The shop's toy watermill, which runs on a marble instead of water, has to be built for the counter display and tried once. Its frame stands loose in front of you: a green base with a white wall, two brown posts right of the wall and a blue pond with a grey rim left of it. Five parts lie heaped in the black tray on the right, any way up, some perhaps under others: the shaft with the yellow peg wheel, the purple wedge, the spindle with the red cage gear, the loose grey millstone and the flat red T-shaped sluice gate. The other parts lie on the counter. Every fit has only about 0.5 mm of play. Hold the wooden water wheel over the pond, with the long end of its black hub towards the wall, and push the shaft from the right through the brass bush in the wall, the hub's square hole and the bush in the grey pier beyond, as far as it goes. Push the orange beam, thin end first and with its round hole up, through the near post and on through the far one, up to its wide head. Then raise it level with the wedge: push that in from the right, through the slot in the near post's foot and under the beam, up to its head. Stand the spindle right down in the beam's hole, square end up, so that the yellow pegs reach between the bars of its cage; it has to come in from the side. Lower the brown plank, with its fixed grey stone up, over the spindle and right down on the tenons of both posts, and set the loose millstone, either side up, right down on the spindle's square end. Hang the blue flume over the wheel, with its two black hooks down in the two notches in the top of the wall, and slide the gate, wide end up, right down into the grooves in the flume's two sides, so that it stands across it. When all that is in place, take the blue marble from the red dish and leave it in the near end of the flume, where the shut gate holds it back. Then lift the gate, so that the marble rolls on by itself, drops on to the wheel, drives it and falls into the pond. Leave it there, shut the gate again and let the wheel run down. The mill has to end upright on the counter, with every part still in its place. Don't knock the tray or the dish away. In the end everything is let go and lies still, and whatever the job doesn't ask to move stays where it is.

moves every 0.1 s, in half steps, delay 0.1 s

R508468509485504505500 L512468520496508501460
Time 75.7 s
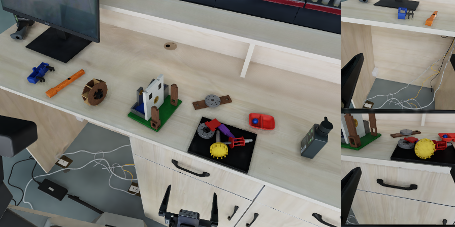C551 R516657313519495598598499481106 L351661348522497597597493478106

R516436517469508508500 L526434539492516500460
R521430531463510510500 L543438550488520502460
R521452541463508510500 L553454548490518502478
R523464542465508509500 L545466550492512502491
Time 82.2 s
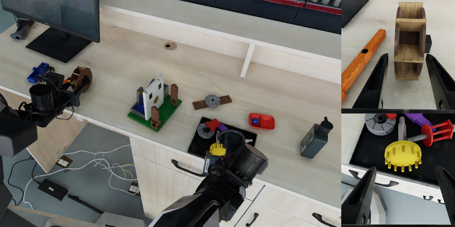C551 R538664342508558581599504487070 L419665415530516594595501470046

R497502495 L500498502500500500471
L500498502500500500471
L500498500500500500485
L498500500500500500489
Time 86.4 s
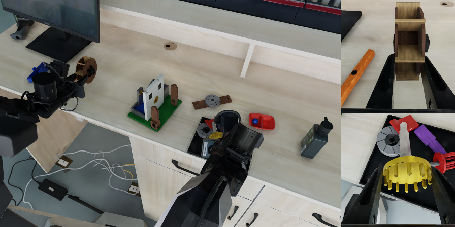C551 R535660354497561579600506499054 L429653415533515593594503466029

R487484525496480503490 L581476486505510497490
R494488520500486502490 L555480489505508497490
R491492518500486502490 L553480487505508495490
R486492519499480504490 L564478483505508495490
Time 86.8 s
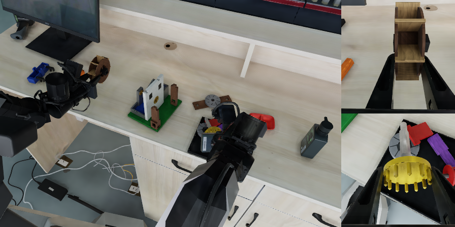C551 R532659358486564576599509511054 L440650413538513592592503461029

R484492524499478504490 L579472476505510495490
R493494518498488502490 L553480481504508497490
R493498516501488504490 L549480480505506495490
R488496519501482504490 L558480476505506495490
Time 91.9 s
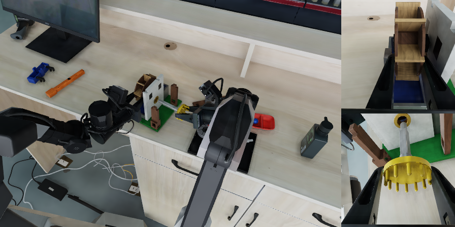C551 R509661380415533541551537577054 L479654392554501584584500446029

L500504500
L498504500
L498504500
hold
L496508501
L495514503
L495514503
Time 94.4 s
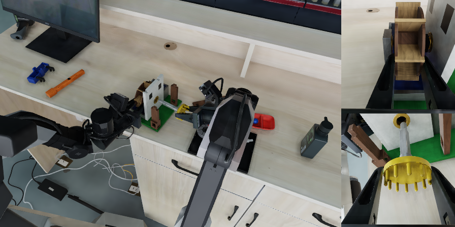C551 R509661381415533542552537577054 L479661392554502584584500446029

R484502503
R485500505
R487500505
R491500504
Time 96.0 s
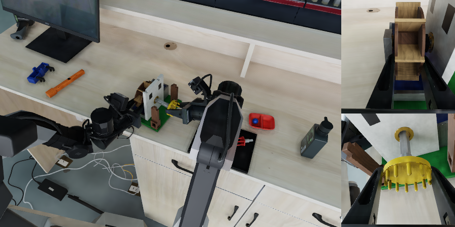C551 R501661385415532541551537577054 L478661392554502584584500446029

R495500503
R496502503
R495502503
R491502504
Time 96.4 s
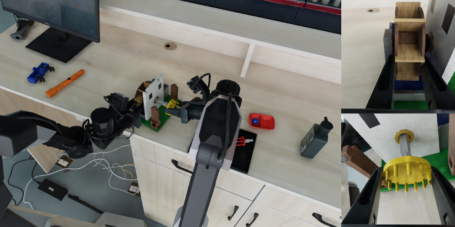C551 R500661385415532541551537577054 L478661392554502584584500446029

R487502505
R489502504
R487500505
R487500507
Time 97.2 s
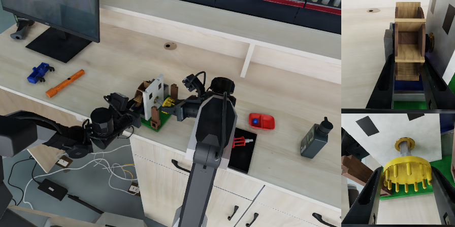C551 R497661387415532541552537577054 L478661393553502584584500447029

hold
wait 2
L502500500500500500514
L502500498500500500510
L502500498500500500505
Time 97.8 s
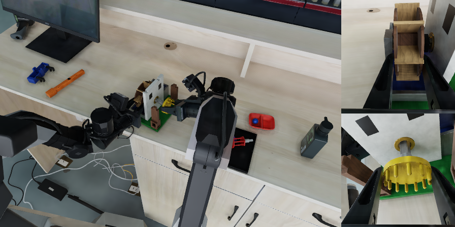C551 R497661387415533541552537577054 L478661393553502584584500447039

hold
hold
hold
R495498503
R489498504
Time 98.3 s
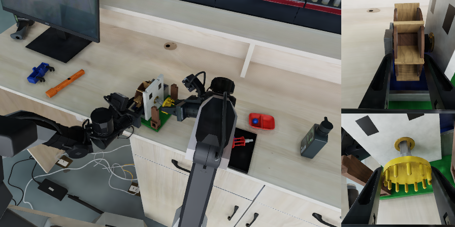C551 R497661387415533541552537577054 L478661393553502584584500447038

R485498505
R491498504
R491498504
R487498507
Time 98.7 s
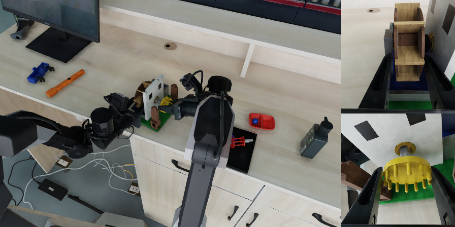C551 R495661388415533541552537577054 L478661393553502584584500447038

R487498505
R491500504
R495502503
R493500504
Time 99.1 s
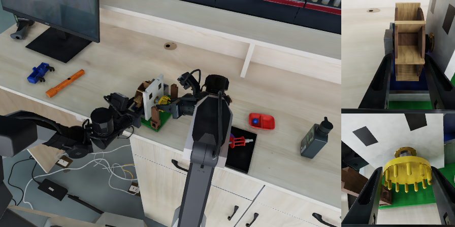C551 R494661389415532541552537577054 L478661393553502584584500447038

R489498506
R486500509
R485504507
R487504507
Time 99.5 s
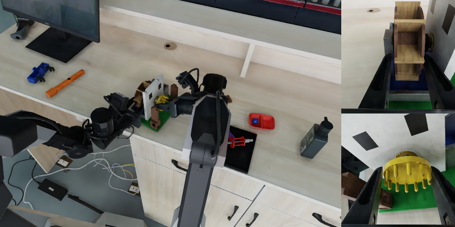C551 R492661391415533541552537577054 L478661393553502584584500447038

R491502506
R493500504
R493500504
R491500504
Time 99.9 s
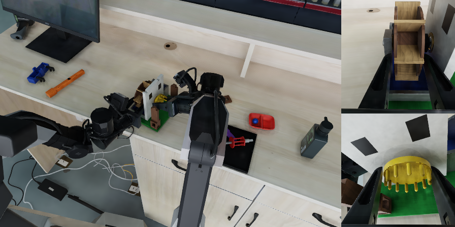C551 R491661391415533541552537577054 L478661393554502584584500446038

R493500504
R493498504
R492498502
R492500502
R492500502
R492500502
R492498502
R493498504
R498498500502498500514
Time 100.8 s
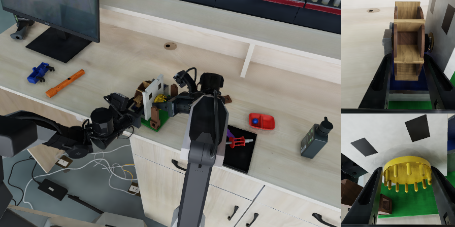C551 R491661391415532542552537577054 L478661393554502584584500446038

R504498499502498500512
R508498498500500500508
R508502500
R506502501
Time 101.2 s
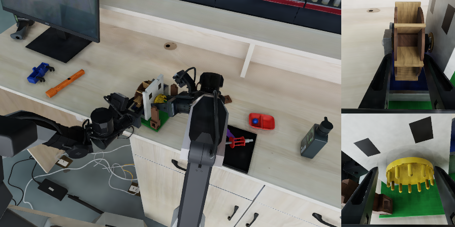C551 R490661391415532541551536578065 L478661393554502584584500446038

R506502501
R506502501
R506500501
R504502501
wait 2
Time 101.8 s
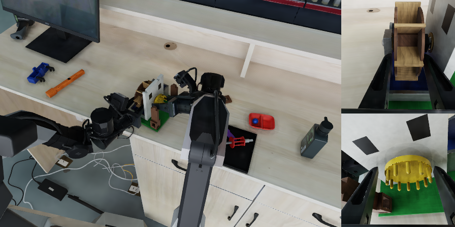C551 R491661391415532541551537578065 L478661393554502584584500446038

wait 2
R524488489 L485498477
R547478478498500498500 L470496453
R567488488496510489500 L457494458
R571504500494516481500 L448490476500502502500
R564512503493514477500 L437490511499500504500
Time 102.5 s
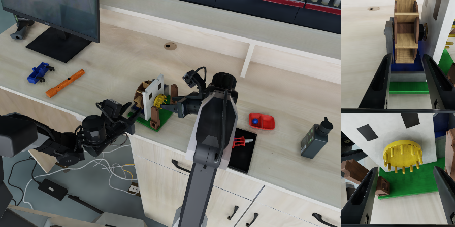C551 R502659388419540544557534575065 L472660385554502584584500446038

R556510503493512477500 L431490532497500507500
R550510504493512477500 L426486546499498504500
R531506502495506487500 L451490530
R532504497495506487471 L450494525499498504500
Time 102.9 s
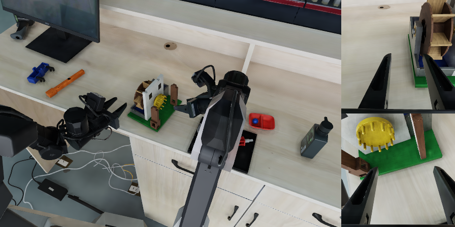C551 R511661389429552547566527570065 L460658391554504584584501446038

R542510494492508481471 L439494523499500506500
R552508493493508477483 L421490533499498506500
R534504497495506487500 L448492523
R531504494493506487500 L446496517499498504500
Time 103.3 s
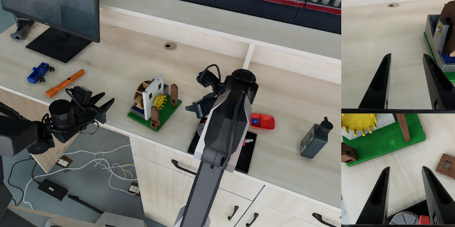C551 R519662388438562548573521565036 L449657395554507584584503446038

R538510486492506481500 L437498513
R548508484492506479500 L419496521497498505500
R533502489494504489500 L444494516
R529500490494504489500 L444496507499498504500
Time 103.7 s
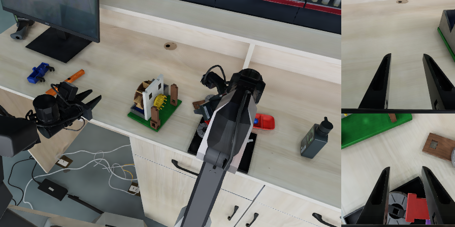C551 R527663385448571547577516562036 L438656397554509583584504445038

R535504483491504484500 L435502503499502506500
R543502479490504482500 L418502507
R528500488496504489500 L444496505
R524502487494502491500 L445502501497498505500
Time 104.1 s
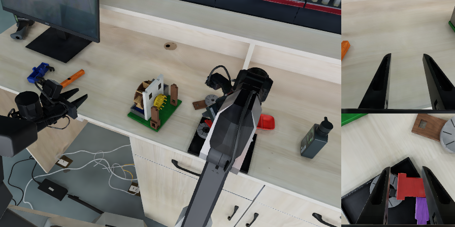C551 R533664382457579544580511559036 L426657397555512583583505444038

R529502480491502487500 L436506497495500505500
R536500476491504486500 L416508499497498505500
R536500476491502486500 L419516504497500505500
R536498474491502486500 L418522511493500506500
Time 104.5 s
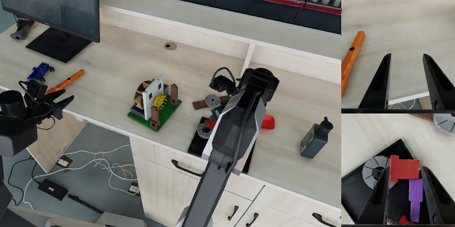C551 R539664378465585539581507558036 L415659396557516581581506442038

R531498479491502487500 L429520514493498506500
R526498478492502489500 L433522520495498503500
R524500479492502489500 L434530526493500504500
R524500477492502489500 L433534530493498504500
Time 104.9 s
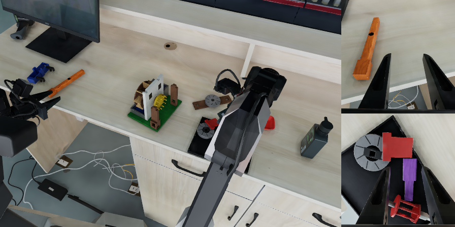C551 R545664373473590534582503557036 L402663399558520579580505440038

R515498485494500493500 L453524522495498503500
R512496489497500495500 L462522514494498501500
R510498490497500495500 L464518512494500499500
R510500490495500495500 L460520514
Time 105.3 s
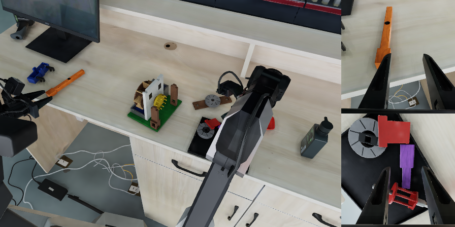C551 R548664371477592531582501557036 L395667402559523578579502439038

R509498492 L466516511
R507498494497502496500 L473514508496500501500
R507502494 L479512506
R503500495 L479510508
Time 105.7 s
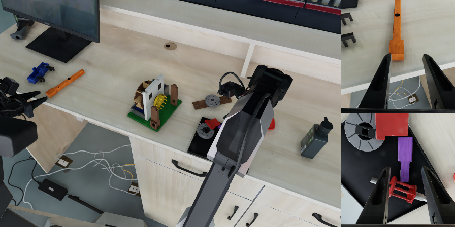C551 R549664370479593529582500557036 L390668404559525577579501439038

R505500493498500498500 L483508508
R505500493 L483510506496498501500
R505500495497500496500 L483510506
R504500497 L487506505
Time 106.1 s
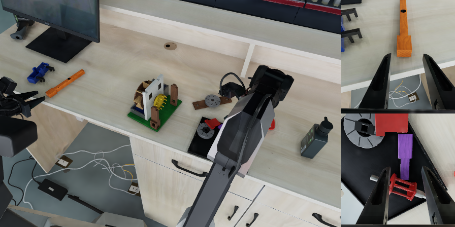C551 R550664369480594528582500557036 L387670405559526577579500439038

L493504504
L496502501
L496502501
L496502501
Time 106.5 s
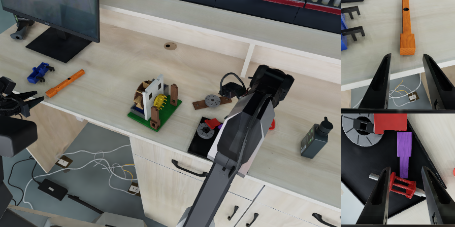C551 R550664368480594528582500557036 L386670405558526577580500440038

L496502501
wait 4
R500520498490502492494 L515508513
R499536496483502487494 L528512525500502498500
R491538498483500489500 L534510528
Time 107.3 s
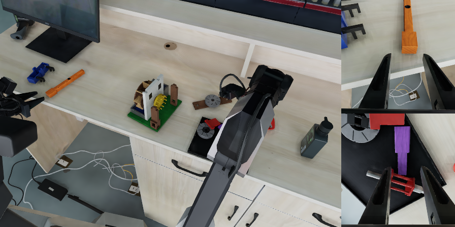C551 R551666367486596523583499556031 L388672407559527576579500439038

R494524499491500494500 L524502518
R495520503495498497500 L519500514
R497522505497500496500 L518500517
R496522503 L518502517
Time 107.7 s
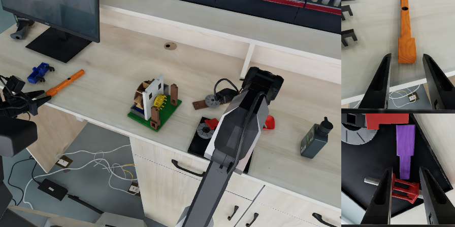C551 R551671368490598518583498556030 L391673410559527576579500439038

R496520501496500499500 L515502515
R498516500 L513502514
R496512503 L510498510
R496512503 L510498508
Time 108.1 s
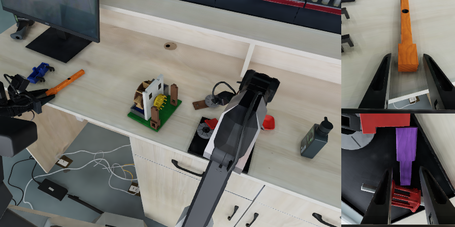C551 R550674368491598516583499556030 L393674413559527576579500439038

R495512503 L512498510
R496510503 L507500507
R498504502 L503498504
R500502502500500500475 L500496502500500498472
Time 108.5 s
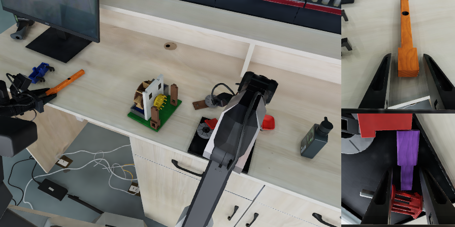C551 R550676368490598516583499556030 L394675414559526576579500439038

R500502502500500500475 L502496502500500498472
R500502500500500500488 L502496502502500498485
R500502500500500500493 L502496502502500498489
R500500502500500500493 L502498502500500500489
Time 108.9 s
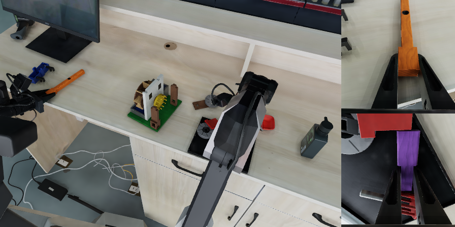C551 R550676368490598515583499556013 L394675414559526576579500439022

R500500502500500500493 L502496502500500500489
L500496502
hold
hold
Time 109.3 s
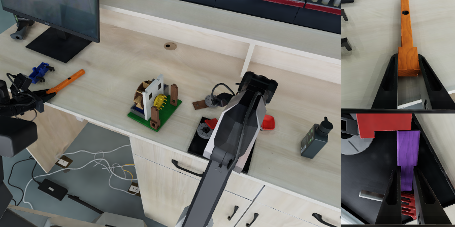C551 R550676368490598515583499556013 L394675414559527576579500439022

hold
R499472494
R498442488
R489430466
R480432443
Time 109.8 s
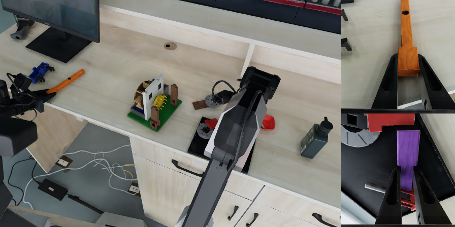C551 R549669366489598514583501556013 L394675414559527576579500439022

R473442428
R475448428
R479458437
R477464435
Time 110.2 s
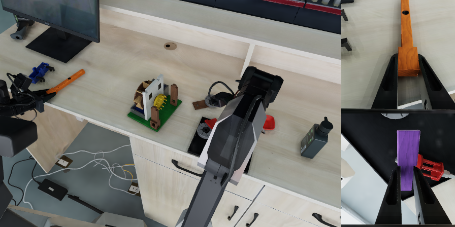C551 R544661354489598514583501556013 L394675414559527576579500439022

R474468432
R477468435
R488476460501548504490
R494488483494596511490
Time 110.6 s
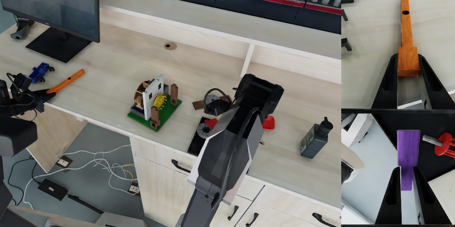C551 R540657343490598514590503543013 L394675414559527576579500439022

R499494494493606514490
R502498498491604516490
R500498498491604516490
R500496498491606516490
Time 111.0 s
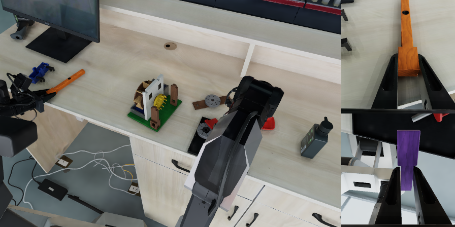C551 R540656342490598515592515463013 L394675414559527576579500439022

R502496498491606516490
R500496498491606516490
R500498498491606516490
R500498498491606516490
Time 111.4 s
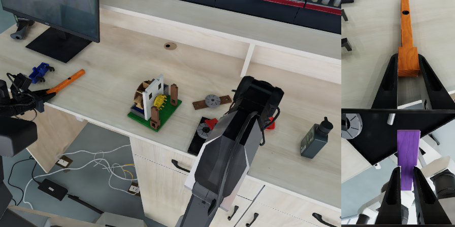C551 R540656342490598515533517407013 L394675414559527576579500439022

R500496498491606516490
R500496498491604516490
R474500485488560500490
R449502470483518489490
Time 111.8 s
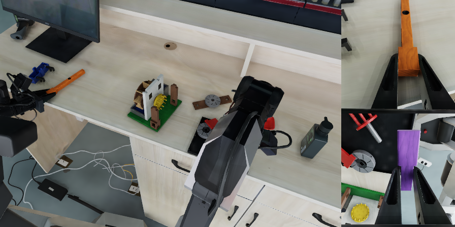C551 R539657341493599512465509407013 L394675414559527576579500439022

R427500464481500488490
R430496459484500481490
R436500456485500477490
R455508481490498480490
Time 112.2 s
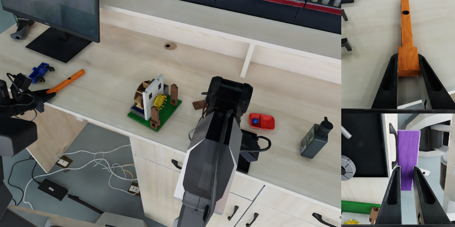C551 R527658334506600498461500408013 L394675414559527576579500439022

R477516509494498483490
R502524540498498488490
R514530558497498495490
R519528553
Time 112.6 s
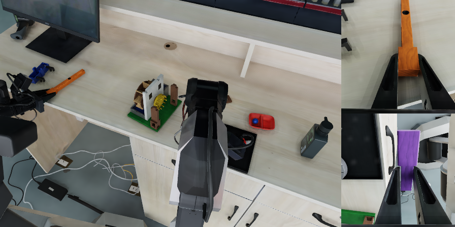C551 R526662339515599496462502408013 L394675414559527576579500439022

R521532553
R524532548
R524530546
R520526537
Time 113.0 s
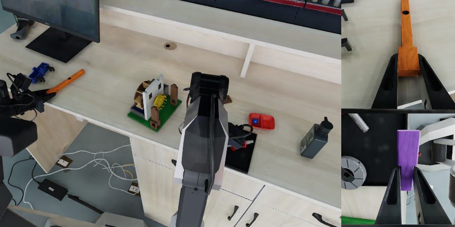C551 R529667349515599495462501407013 L394675414559527576579500439022

R513516522
R508518511
R507518507
R507518503
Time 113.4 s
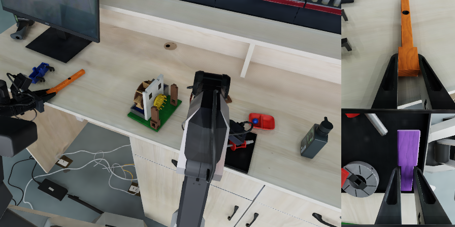C551 R531671353515599496462502408013 L394675414559527576579500439022

R506518499
R504516499
R504510499
R502508500
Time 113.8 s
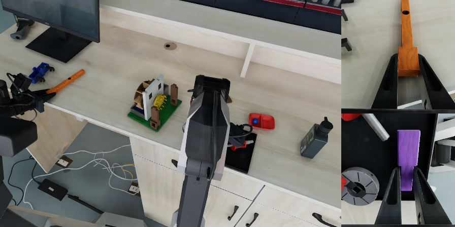C551 R531674353515599495462501408013 L394675414559527576579500439022

R500510500
R498512500
R500508498500500500514
R500504498500500500510
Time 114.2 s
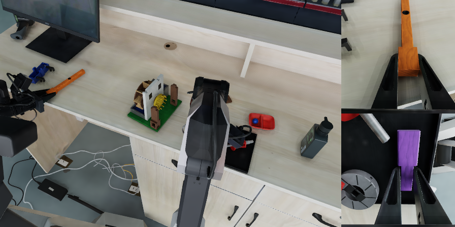C551 R532676353516599496462502408016 L394675414559527576579500439022

R500502498500500500507
R497502495
R499502494
R499502494
R499502494
R499502496
R497502496
R497502496
R499502496
R499502496
R499502496
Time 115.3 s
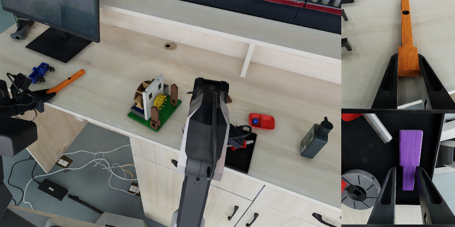C551 R532676353516599497462503408023 L394675414559527576579500439022

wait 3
R496478499498500502500
R492454500499500504500
R509448506506500511500
R525458501508502519500
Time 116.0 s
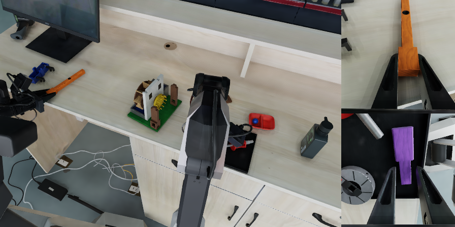C551 R530671352510599494464498407023 L394675414559527576579500439022

R542468494511506522500
R541474492511504522500
R537478490509504516500
R532482496511506512513
